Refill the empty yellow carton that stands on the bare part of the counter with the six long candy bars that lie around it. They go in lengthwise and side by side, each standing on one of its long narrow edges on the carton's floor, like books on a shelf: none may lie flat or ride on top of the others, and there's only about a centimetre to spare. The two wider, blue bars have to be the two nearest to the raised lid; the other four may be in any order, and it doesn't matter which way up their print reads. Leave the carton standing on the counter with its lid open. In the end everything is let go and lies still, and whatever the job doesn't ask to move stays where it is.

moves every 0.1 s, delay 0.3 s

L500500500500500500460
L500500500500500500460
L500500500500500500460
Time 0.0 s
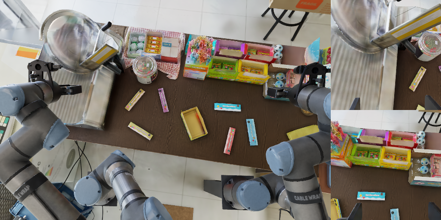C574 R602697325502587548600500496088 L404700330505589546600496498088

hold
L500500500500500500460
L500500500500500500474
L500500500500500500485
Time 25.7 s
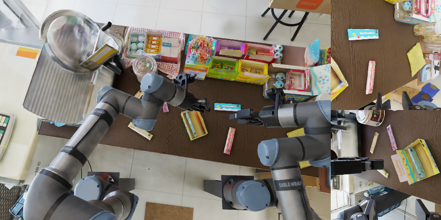C574 R561716302430571511570571489059 L539733316570570489570429489032

R506521516507492493500
R508530522510488490500
R511539528513484487500
R513547532515480485500
R516555536516476482500
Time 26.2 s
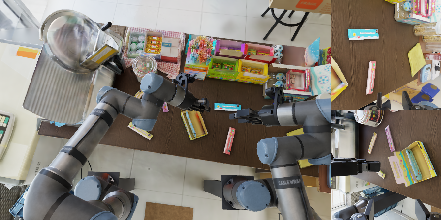C574 R562720304433573510573568495059 L539733316570571489570429489032

R519562538517472480500
R521567540518468479500
R523572540518465478500
R525575539517462477500
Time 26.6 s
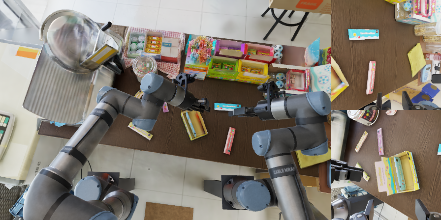C574 R565730311440579509580559513059 L539733316570571489570429489032

R527577538516460476500
R528578536515458476500
R530578534513457476500
R530576531512456477500
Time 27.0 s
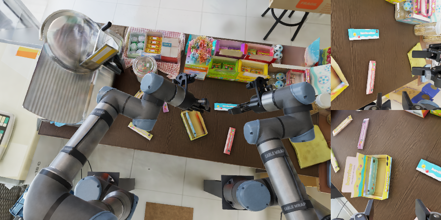C574 R571749322455589506580537547059 L539733316570571489570429489032

R530574528510456478500
R530570524508457479500
R529566521506459480500
R527560518504461481500
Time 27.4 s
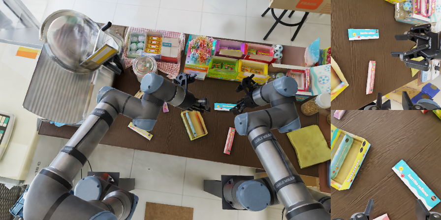C574 R578766329470595504566518573059 L539733316570571489570429489032

R525554515502464483500
R522547513501468485500
R519539510501473487500
R515531508500478490500
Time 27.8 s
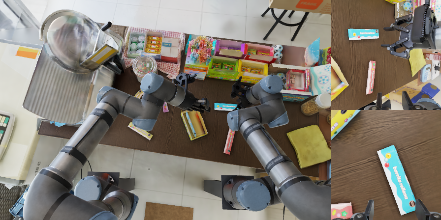C574 R586783334488599501535503594059 L539733316570571489570429489032

R511522505500484493500
R507514503500490495500
R504508502500494497500
R502504501500497499500
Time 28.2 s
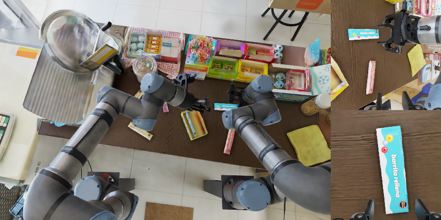C574 R590792337497600500516500599059 L539733316570571489570429489032

R500502501
hold
hold
hold
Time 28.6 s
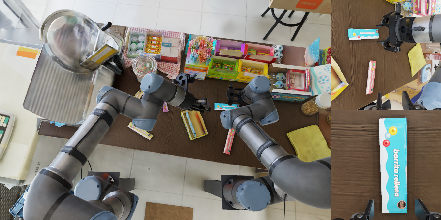C574 R591794337500600500509500600059 L539733316570571489570429489032

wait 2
R498504500
R497509500500499500500
R495513500
R494516500
R495513500
